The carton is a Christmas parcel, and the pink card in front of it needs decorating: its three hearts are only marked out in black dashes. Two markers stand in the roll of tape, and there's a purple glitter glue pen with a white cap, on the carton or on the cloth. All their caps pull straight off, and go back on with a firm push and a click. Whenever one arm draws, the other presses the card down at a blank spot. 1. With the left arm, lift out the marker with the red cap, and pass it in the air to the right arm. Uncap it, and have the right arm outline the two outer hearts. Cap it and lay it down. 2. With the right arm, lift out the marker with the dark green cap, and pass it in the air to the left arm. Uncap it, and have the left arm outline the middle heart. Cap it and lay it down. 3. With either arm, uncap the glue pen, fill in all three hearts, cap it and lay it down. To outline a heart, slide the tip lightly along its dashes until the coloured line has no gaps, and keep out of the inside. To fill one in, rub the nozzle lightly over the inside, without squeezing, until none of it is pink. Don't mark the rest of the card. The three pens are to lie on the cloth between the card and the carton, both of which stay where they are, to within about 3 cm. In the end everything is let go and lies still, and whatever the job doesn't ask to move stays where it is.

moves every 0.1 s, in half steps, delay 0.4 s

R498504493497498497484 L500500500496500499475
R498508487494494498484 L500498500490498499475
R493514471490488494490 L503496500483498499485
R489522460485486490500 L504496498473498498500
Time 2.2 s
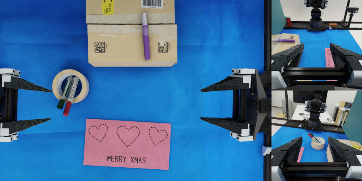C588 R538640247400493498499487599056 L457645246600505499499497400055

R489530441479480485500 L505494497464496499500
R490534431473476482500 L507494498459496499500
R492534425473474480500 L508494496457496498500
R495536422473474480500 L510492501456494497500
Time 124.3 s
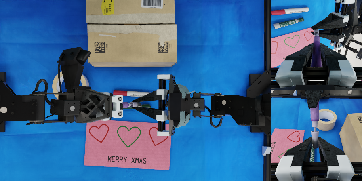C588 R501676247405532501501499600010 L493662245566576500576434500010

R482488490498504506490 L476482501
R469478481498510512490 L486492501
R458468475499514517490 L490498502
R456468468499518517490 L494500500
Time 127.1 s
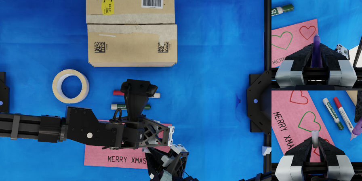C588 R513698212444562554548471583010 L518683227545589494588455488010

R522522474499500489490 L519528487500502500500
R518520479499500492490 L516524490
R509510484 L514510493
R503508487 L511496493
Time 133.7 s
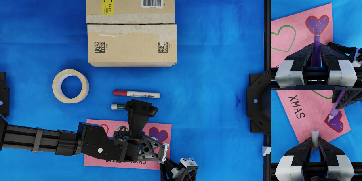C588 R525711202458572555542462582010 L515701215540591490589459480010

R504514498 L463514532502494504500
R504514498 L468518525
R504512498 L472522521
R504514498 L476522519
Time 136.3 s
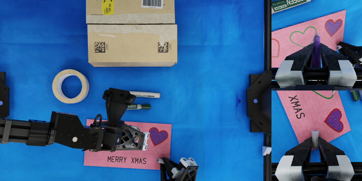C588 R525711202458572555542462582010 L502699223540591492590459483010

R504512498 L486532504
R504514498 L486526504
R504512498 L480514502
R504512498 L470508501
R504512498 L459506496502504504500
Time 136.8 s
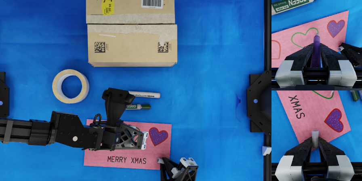C588 R525711202458572555542462582010 L501701223540591492590459483010

R504512498 L451504490502506504500
R504512498 L450506494502504504500
R504512498 L450506500
R504512498 L452504501
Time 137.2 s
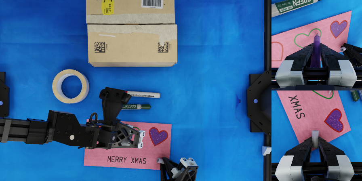C588 R525711202458572555542462582010 L499703224542590492589457484010

R504512498 L449504502
R504512498 L465506492
R504512498 L481506482500506503500
R504512498 L507506480
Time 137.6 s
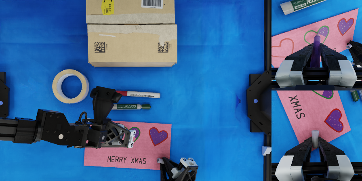C588 R525711202458572555542462582010 L493702224541591492589458482010

R504512498 L520508480
R504512498 L533508486500502503500
R504512498 L537510490500500503500
R504512498 L545510490
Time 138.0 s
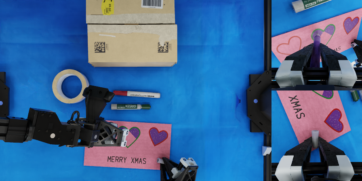C588 R525711202458572555542462582010 L489703225541591492589458482010

R504512498 L553510490
R504512498 L522508492
R503512500 L488508498
R504512498 L474506491500502503500
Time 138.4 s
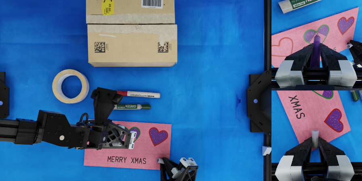C588 R525711202458572555542462582010 L495702223541591491589458482010

R504512498 L467504483500504503500
R504512498 L459504481500506503500
R504512498 L451504477500508503500
R504512498 L447504482500508503500
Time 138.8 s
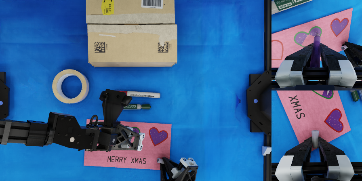C588 R525711202458572555542462582010 L499703222541591491589458482010

R504512498 L449506486500506503500
R504512498 L469506490
R504512498 L491508492
R504512498 L521508484
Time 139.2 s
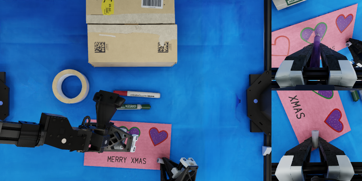C588 R525711202458572555542462582010 L494702221541591491589458480010

R504512498 L545508478
R504512498 L527508481
R504512498 L496508486
R504512498 L473506485500506503500
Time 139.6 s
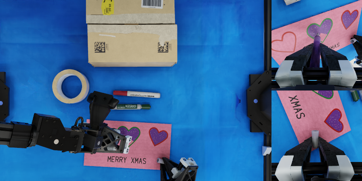C588 R525711202458572555542462582010 L491703220541591490588458479010

R504512498 L461506481500506503500
R504512498 L472504471500508503500
R504512498 L487504463500508503500
R504512498 L496486473500506503500
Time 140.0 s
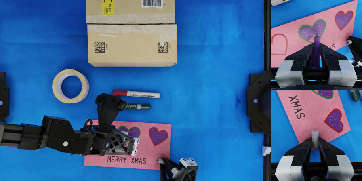C588 R525711202458572555542462582010 L495703219541591490588458479010

R504512498 L503470481
R504512498 L481464507499500502500
R504512498 L464464524500496500500
R504512498 L461472525
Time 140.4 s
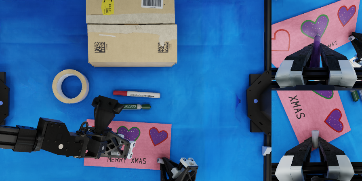C588 R525711202458572555542462582010 L492702216540591490588459476010

R504512498 L461484527500496500500
R504512498 L462492526499496502500
R504512498 L467494524
R504512498 L473496519500496500500
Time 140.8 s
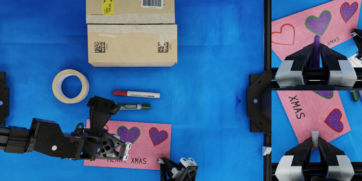C588 R525711202458572555542462582010 L489699218538592490589461477010

R504512498 L477498515
R504512498 L480498512
R504512498 L484498513
R504512498 L485498511500498500500
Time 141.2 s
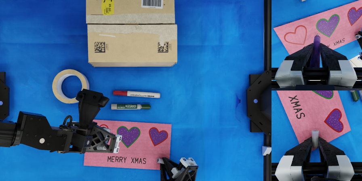C588 R525711202458572555542462582010 L483698222537593491590462479010

R504512498 L487500510
R504512498 L487502510500498500500
R504512498 L488500508
R504512498 L493498505
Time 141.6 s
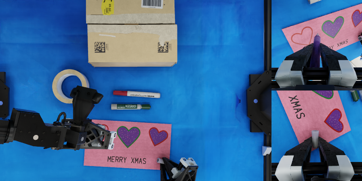C588 R525711202458572555542462582010 L479699224537593491591462480010

R504512498 L497496503
R504512498
R504512498
R504512498
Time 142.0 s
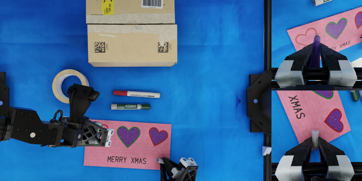C588 R525711202458572555542462582010 L477699226536593492591463481010

R504512498
R504512498
R504512498
R504512498
R504512498
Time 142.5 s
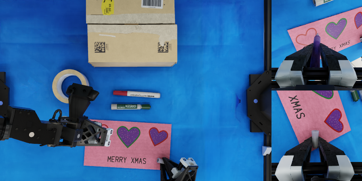C588 R525711202458572555542462582010 L477699226537593492591463481010

R504512498
R504512498
R504512498
R504512498 L494516500
R504512498 L487530502
R504512498 L486532504
R504512498 L483532504
R504512498 L477524499
R504512498 L471514494502504504500
R504512498 L463510488502506504500
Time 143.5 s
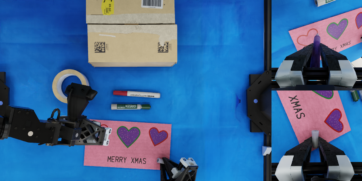C588 R525711202458572555542462582010 L476700226538592492590461481010

R504512498 L456508481500508506500
R504512498 L453508484500508506500
R504512498 L452508491500506506500
R504512498 L461506491500506503500
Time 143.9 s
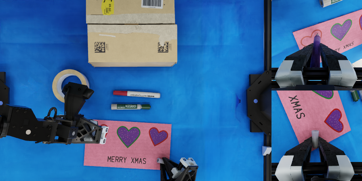C588 R525711202458572555542462582010 L474702227538592492590461481010

R504512498 L470506486500508503500
R504512498 L489508485500506503500
R504512498 L502508486
R504512498 L524508497502500501500
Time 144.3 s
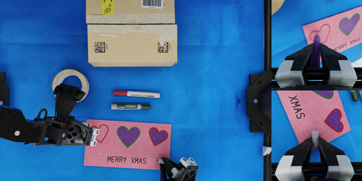C588 R525711202458572555542462582010 L467702225537592491590462479010

R504512498 L544506503502496501500
R504512498 L556508505500494503500
R504512498 L560508509502492504500
R504512498 L522510505502496504500
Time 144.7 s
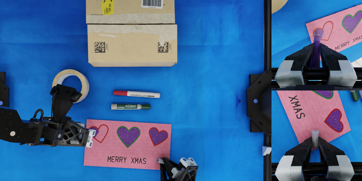C588 R525711202458572555542462582010 L466702225537592490590462478010

R504512498 L482510503500502503500
R504512498 L472510487500506503500
R504512498 L478508474500510503500
R504512498 L469508471502512504500
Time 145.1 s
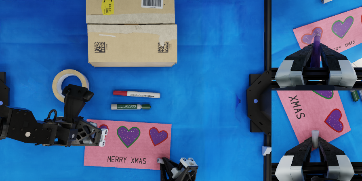C588 R525711202458572555542462582010 L474702225537592491590462480010

R504512498 L456508471502512504500
R504512498 L460508482500508503500
R504512498 L471506488500506503500
R504512498 L509508492
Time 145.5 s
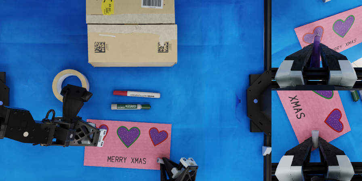C588 R525711202458572555542462582010 L472702224537592490590461479010

R504512498 L540508489500500503500
R504512498 L529508496
R504512498 L506508505502498501500
R504512498 L486510498502500504500
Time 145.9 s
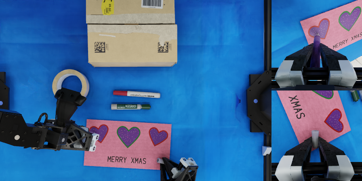C588 R525711202458572555542462582010 L468702222537592489589462476010

R504512498 L476508488502504504500
R504512498 L487508476502508501500
R504512498 L496510465500512503500
R504512498 L504490477500508503500
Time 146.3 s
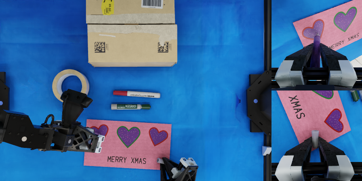C588 R525711202458572555542462582010 L472702221537592489589461476010

R504512498 L508472491502502504500
R504512498 L510468485502504501500
R504512498 L511468475501506498500
R504512498 L509482476
